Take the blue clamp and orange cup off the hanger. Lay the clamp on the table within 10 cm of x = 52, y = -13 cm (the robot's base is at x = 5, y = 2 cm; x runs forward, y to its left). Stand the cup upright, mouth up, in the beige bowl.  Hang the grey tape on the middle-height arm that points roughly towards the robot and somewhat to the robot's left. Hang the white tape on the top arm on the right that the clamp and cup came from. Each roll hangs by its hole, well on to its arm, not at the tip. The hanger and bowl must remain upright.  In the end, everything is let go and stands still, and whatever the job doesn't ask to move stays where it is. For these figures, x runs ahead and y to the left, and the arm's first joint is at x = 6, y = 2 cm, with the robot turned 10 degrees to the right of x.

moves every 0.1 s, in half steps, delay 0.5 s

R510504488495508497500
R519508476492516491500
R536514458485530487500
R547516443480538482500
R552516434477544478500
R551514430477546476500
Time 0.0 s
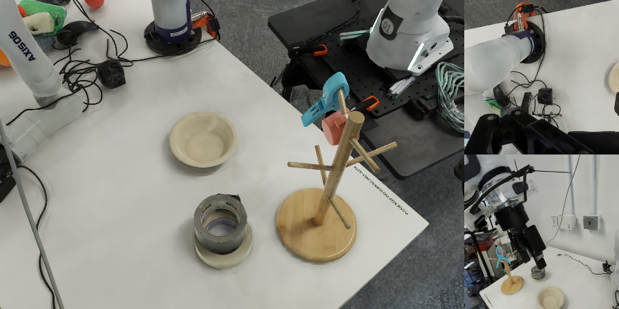C556 R492605448478596519544527415087e622530466

R549512431477548476500
R549512431477548476500
R549512431477548476500
R551510430477548476500
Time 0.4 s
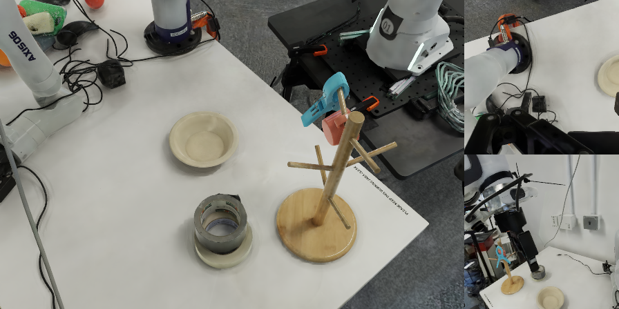C556 R498609441487598513532517407087e621529466

R551510430478548474500
R553510430478548474500
R553512430478548474500
R553512430478548474500
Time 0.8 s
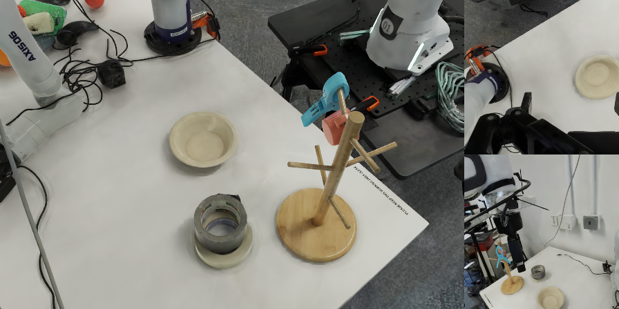C556 R505612433499600503513504401087e620529465

R553512430478546472490
R553510430478546472490
R551506430478546472485
R549504431477546470494
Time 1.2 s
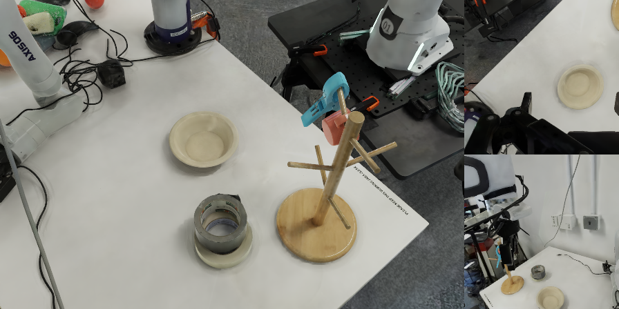C556 R512614421511599489486490401087e619529465

R547502433477546470491
R546500435477546470500
R542500438477546470500
R540498439477546470500
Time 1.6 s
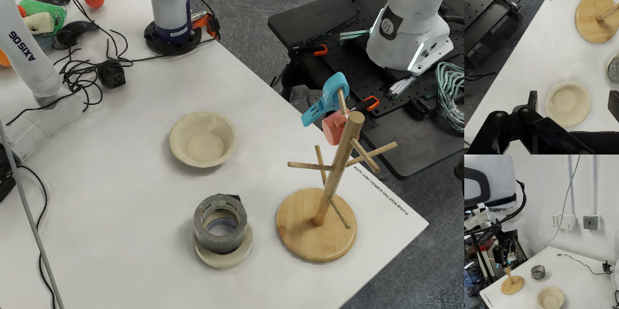C556 R519616411519595474463482409075e618529465

R539498441478546472500
R539498441478546474500
R539496443478548474500
R539496443478548474500
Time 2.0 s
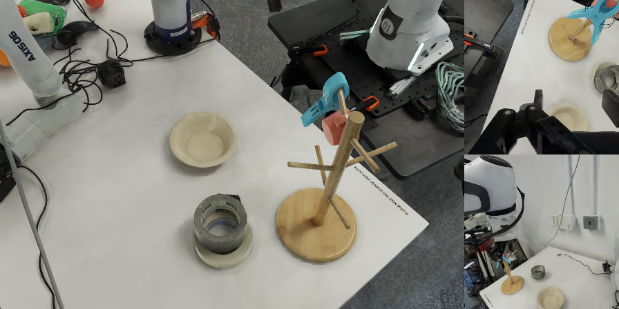C556 R524617401525587458441480422066e618529465

R540496445478548474500
R539496449481544475500
R533496463486534480500
R528494470487530484500
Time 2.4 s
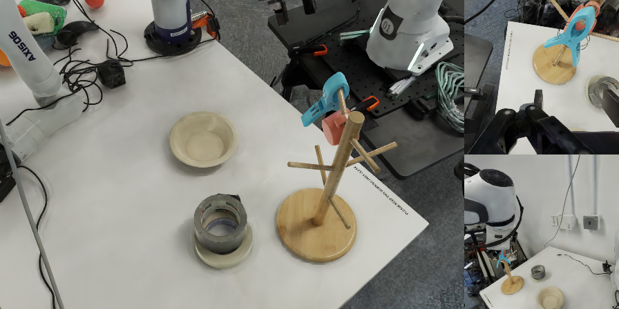C556 R528617393527579445425482437066e619529465

R523492473489528486500
R521494475489526486500
R522494479491524488500
R517494484492518491500
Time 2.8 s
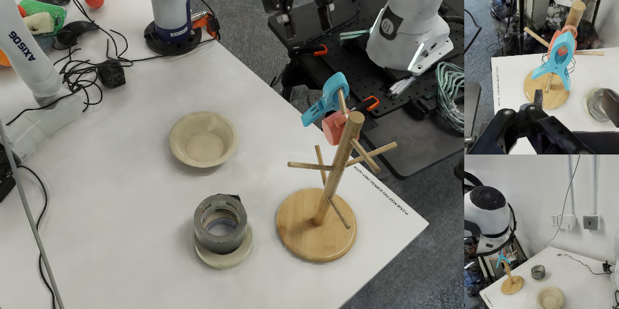C556 R533617384524568431410488457066e623530467

R517494484494518493500
R515492485492518491500
R517492482492518491500
R516494487494516493500
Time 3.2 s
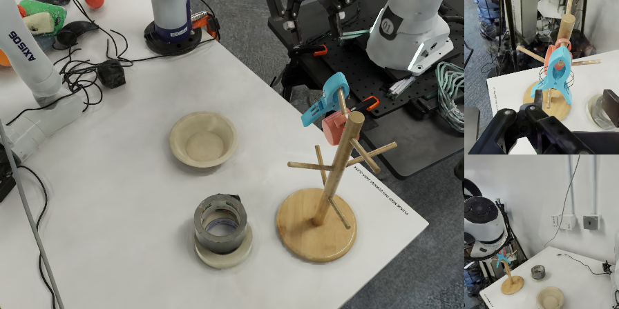C556 R535617380521562425406493468066e625531468

R512494491497512495500
R511494494497508496500
R507492496498508498500
R505492497498506498500
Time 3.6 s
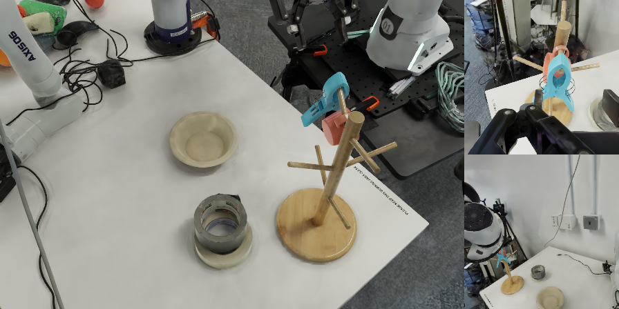C556 R536617378518559421404495474066e627531469

R508492498498506498500
R507492496498506498500
R508494498
R506496499
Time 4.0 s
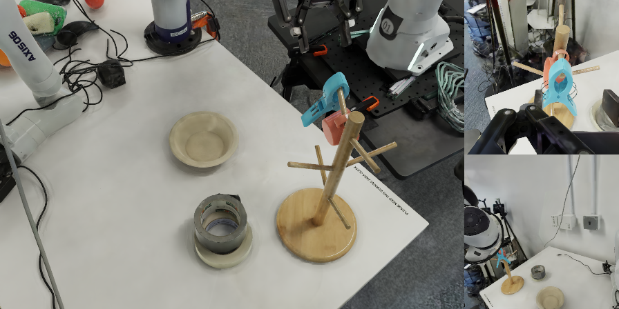C556 R537617377517558420403497476066e628532470

R504498501
hold
hold
hold
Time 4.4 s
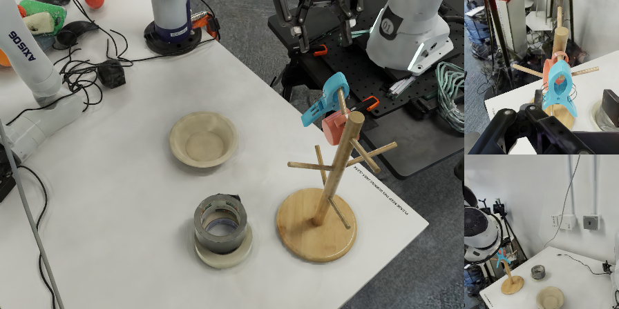C556 R537617377516557420402497478066e629532470

hold
hold
hold
hold
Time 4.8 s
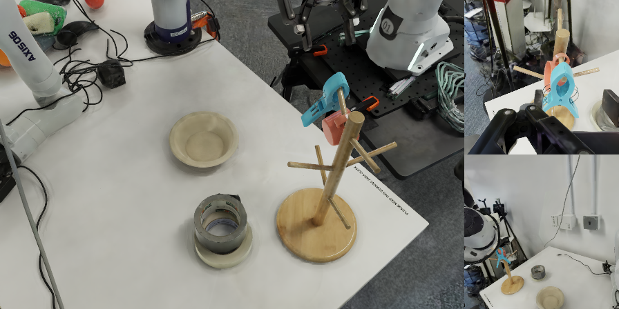C556 R538616377515557419402497479066e631533471

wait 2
R502516481
R507530464502500500500
R510542451
R513550446504500499500
R511546453
R508542462
R502532471
R499524478
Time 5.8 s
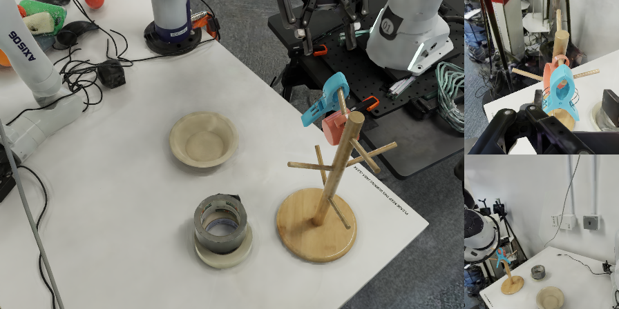C556 R539619373515557419402498481066e629532470

R497514486
R496506491
R494502493498496502460
R494500493498496502460
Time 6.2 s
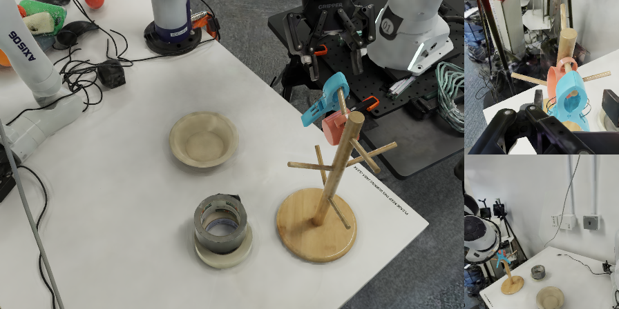C556 R541624367515558420402500482066e625531468

R494498493498496502460
R494498493498498502460
R495498495498498502460
R497500496498498502465
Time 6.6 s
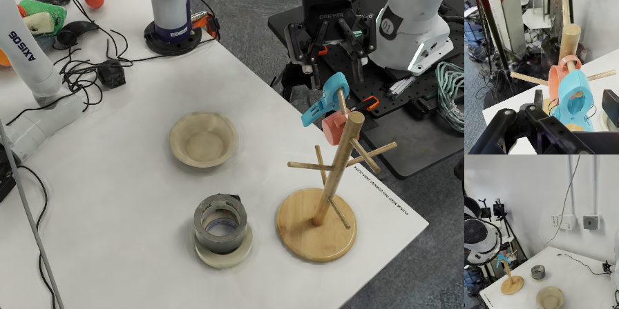C556 R542627366515559420402500482064e623530467

R498500498500500500466
R498498500500500500466
R498498500500500500466
hold
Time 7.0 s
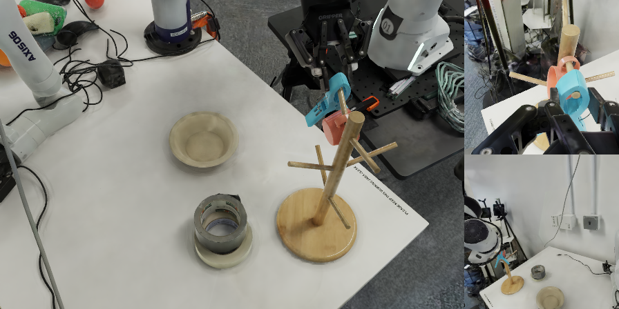C556 R541626365515558420402499481034e622530467

hold
hold
hold
R499490506
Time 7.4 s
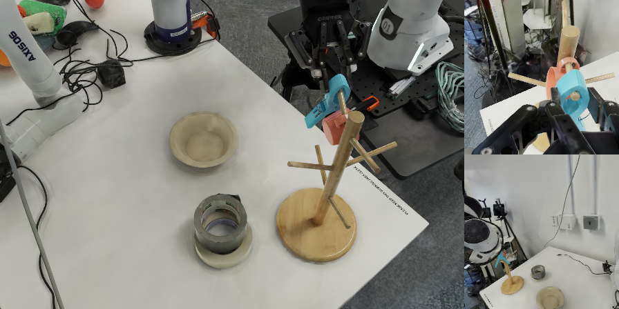C556 R541627365515558420402499480034e622530467

R500482510
R499476523
R498474531
R503472534
R505474536
R509478535
R513482534
R513484534
R515486534
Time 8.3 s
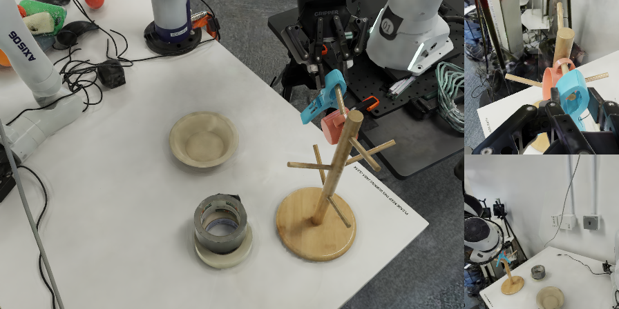C556 R539624367514558420402497480034e622530467

R515488534
R518490529
R519494525
R521496520503500493490
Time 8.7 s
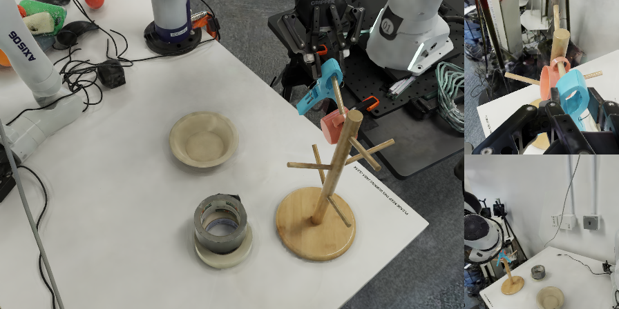C556 R537622369514558420402496480034e624530469

R522498518503500493490
R522498518
R520498518
R517498515
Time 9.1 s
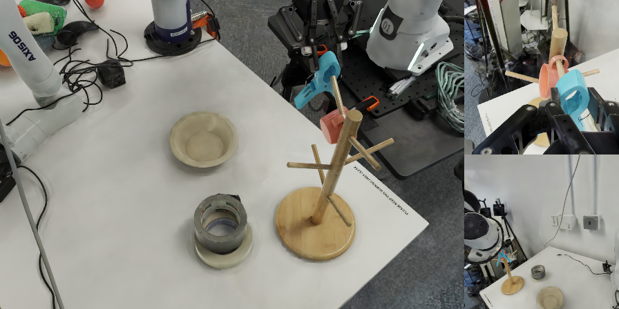C556 R537621371514558420402496480034e625531469

R513496512
R507498505
R504500501
hold
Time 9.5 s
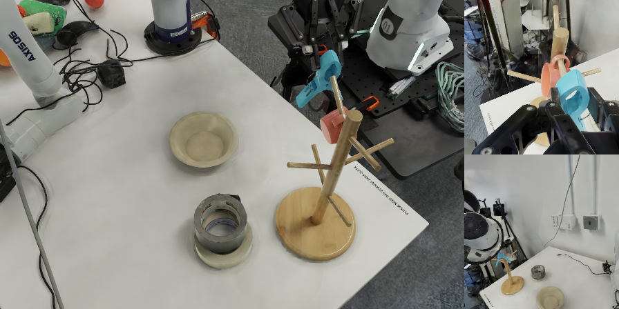C556 R538621372515558420402498480034e626531470

hold
R497502496
R497502496
R497502496
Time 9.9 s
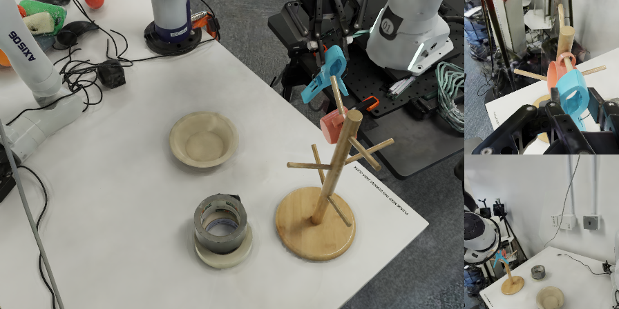C556 R540620374515558420402499481034e629532470

R497502496
R497502496
R495502497
R495500497
R496500499
R480512514509500504490
R467524529518498509490
R449536547527496511490
R438542556533498514490
R437540552533498512490
R435542552533498514490
R433544553535496513490
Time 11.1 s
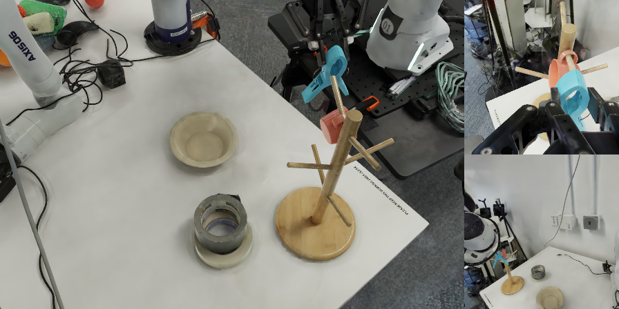C556 R539622376515561422402499479034e629532470

R437540550533496514490
R435542550533496514490
R433544553534496515490
R436540548531498514490
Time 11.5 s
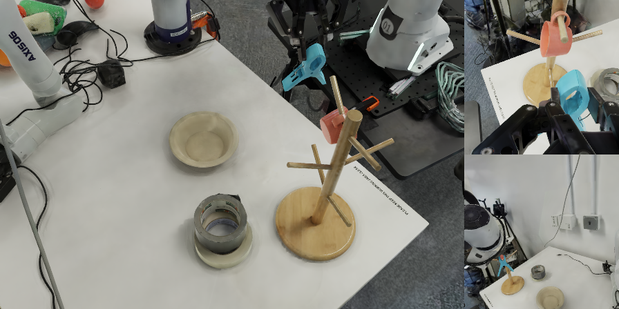C556 R533627384513572432403497477034e626531467

R437542550533496514490
R435544550536494515490
R441538543531494514490
R441544543532492516490
